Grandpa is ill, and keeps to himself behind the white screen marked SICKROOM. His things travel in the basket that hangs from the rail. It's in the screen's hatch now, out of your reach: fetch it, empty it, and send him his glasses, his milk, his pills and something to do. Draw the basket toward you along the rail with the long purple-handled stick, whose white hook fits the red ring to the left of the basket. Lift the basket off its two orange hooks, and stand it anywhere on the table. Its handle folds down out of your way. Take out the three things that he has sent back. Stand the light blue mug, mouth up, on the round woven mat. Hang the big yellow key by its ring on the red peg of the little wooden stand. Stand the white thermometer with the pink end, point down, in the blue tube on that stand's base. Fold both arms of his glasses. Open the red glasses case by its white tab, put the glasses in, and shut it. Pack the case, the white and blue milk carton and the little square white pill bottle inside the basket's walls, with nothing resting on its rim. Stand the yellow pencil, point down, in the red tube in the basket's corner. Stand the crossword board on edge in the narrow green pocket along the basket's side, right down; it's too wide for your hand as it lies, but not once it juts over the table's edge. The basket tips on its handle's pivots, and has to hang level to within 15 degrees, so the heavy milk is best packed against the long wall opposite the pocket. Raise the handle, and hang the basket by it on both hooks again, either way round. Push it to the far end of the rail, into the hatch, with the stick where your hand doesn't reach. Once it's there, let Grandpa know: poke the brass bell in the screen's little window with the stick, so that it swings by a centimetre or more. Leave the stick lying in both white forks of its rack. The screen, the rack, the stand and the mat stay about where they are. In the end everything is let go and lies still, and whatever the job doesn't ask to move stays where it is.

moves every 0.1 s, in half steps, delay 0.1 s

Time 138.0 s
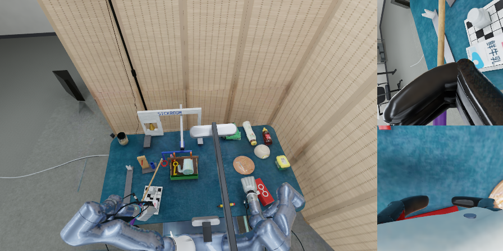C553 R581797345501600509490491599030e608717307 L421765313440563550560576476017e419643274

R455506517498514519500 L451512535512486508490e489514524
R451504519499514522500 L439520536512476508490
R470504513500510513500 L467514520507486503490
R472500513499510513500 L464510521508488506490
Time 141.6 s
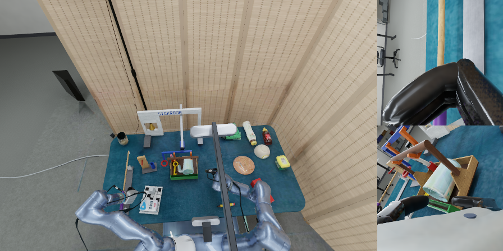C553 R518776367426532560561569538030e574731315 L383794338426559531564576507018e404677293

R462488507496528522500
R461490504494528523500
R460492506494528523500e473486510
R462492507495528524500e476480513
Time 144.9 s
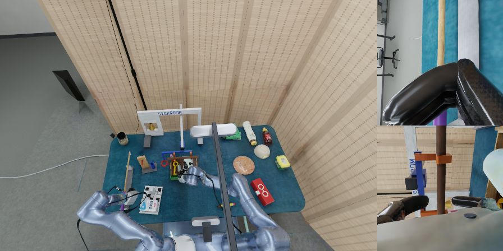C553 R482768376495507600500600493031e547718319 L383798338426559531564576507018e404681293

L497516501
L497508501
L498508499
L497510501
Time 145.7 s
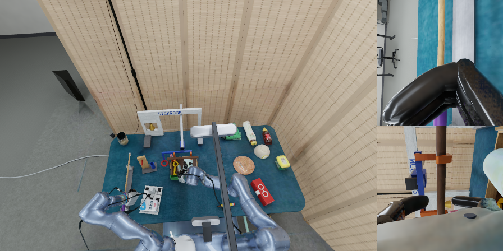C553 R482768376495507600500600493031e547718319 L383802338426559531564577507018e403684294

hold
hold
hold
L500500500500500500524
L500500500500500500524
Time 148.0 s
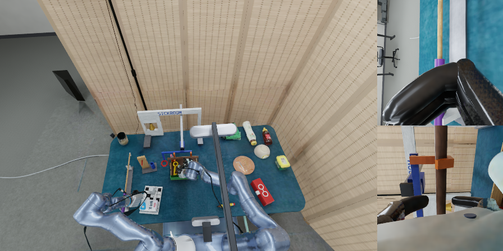C553 R481769383496507600500600493031e545714321 L391796334426560531564576506038e403676291

R499500511 L500498504
R500500515 L500498504
R498500514 L501498503
R499500513e496484505 L501498503
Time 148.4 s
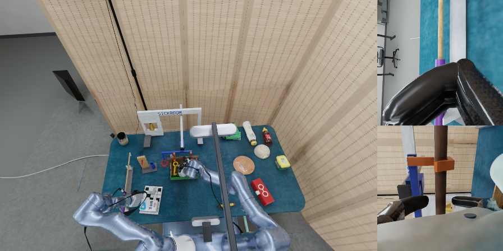C553 R481769386495507600501600493031e544713321 L391796334426560531564576507038e403675291

R499500506500502500484e498486504
R502498505503500499484
R499500502500500500494
hold
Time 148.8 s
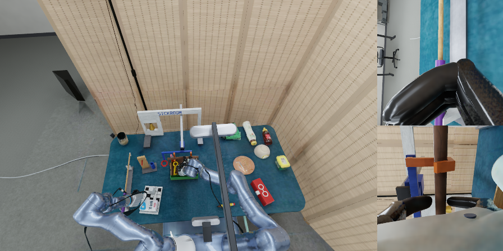C553 R481769386496507600500600493020e544711321 L391795334426559531564576507038e403675291

hold
hold
R500500500500500500482
R500500500500500500482
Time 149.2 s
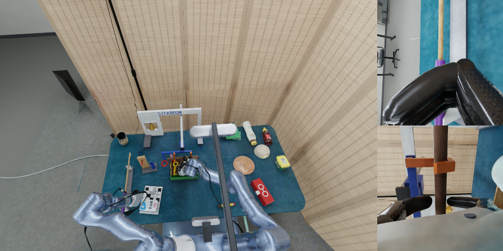C553 R481769386496508600500600492014e544711321 L391795334426559531564576507038e403675291

R500498500502500501491
R500498500502500501491
R499498502501498498491
hold
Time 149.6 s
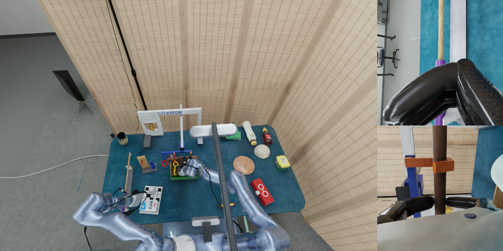C553 R481769386495507600501600493014e544712321 L391795334426559531564576507038e403675291

hold
hold
hold
R501482498
R502466496
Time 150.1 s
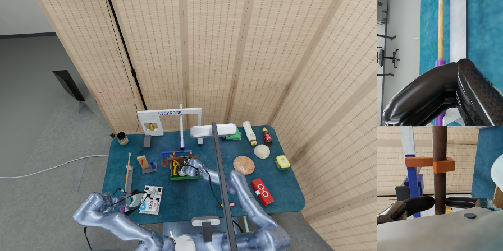C553 R481769386496508600501600492014e544711321 L391795334426559531564576507038e403675291

R497468477
R495480458
R500494443
R507498442502494501491
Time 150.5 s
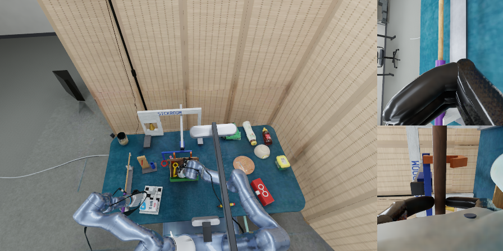C553 R482764380497508600500600492014e547711322 L391795334426559531564576507038e403675291

R518504438502484501491
R527508437501476498491
R524504458501482498491e549506509
R526502459502480501491e554504507
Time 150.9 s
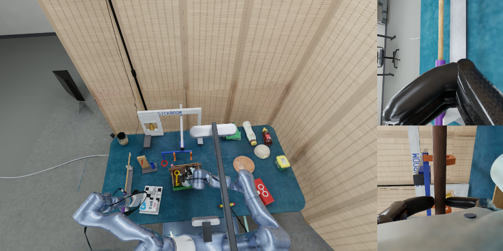C553 R486766368486508599502600492014e556715323 L391795334426559531564576507038e403675291

R529504447502472501491
R524506458500478500491
R524504463499476502491
R527504455501468503491
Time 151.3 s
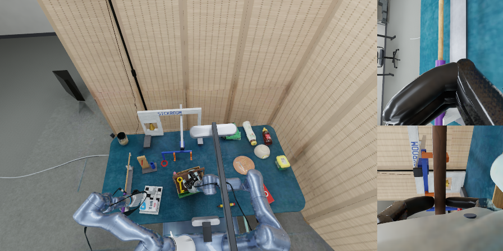C553 R491766358467507594503600494014e570716323 L391795334426559531564576507038e403675291

R533508453500464500491
R527506460500464500491
R525502470499466502491
R524502472498464504491
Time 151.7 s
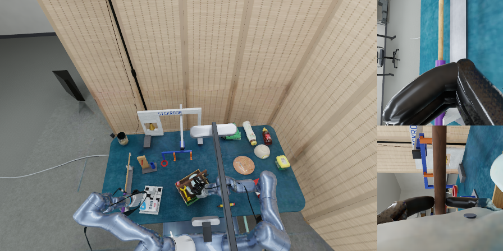C553 R497768350445508583505600494014e583716321 L391795334426559531564576507038e403675291

R524500480498466504491
R522500486499468502491
R519498493499468502491
R518498499499468502491
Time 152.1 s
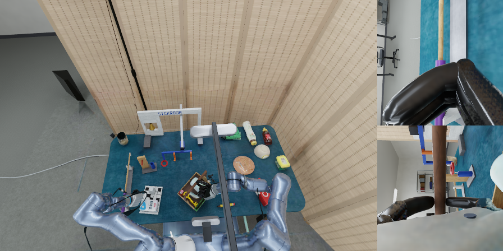C553 R501769344423508564507600496014e596713317 L391795334426559531564576507038e403675291

R515496507498470504491
R513496510498470504491
R511496514498470504491
R509496519498470504491
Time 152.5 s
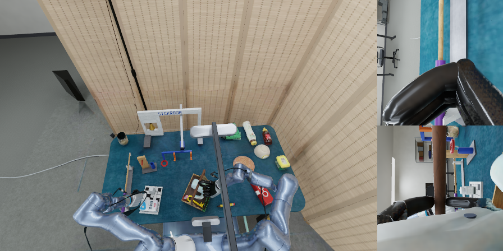C553 R505770343407508537508600498014e600710316 L391795334426559531564576507038e403675291

R505496522497470501491
R500496524497470501491
R494496528497468503491
R489498533497468503491
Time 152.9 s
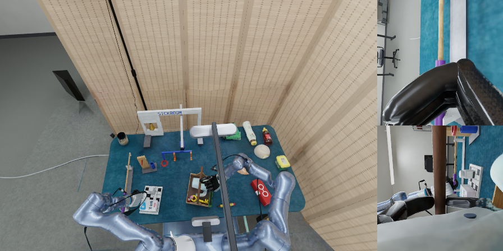C553 R506770347401508510508600501014e595709319 L391795334426559531564576507038e403675291

R489498524495486502491
R490506511495498502491
R492512498497494503491
R492512503
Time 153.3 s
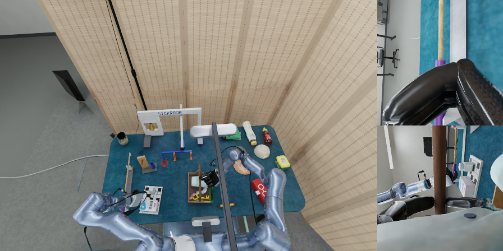C553 R506772351400508501508600501014e588709322 L391795334426559531564576507038e403675291

R493512501499496502491
R494506499
R494508499
R495510497
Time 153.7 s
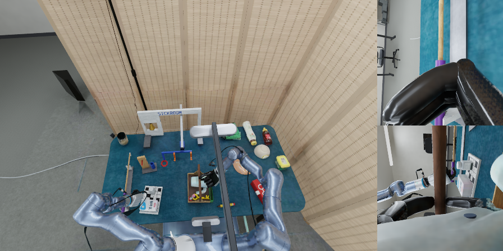C553 R505774351400508500508600501014e586710323 L391795334426559531564576507038e403675291

R495512497
R496508498
hold
hold
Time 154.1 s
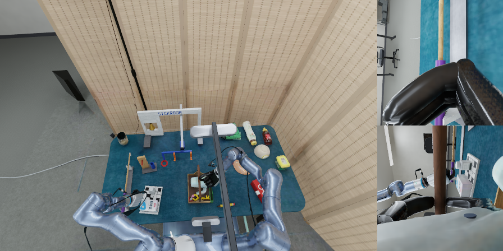C553 R505775351400508500508600501014e586711323 L391795334426559531564576507038e403675291

hold
R498502499497500501514
R499500497497500501507
hold
hold
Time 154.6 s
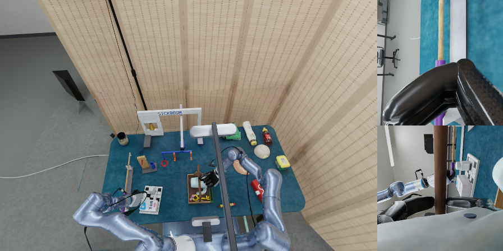C553 R505775351400507500507600500014e585711323 L391795334426559531564576507038e403675291

hold
hold
R500500500500500500517
R500500500500500500517
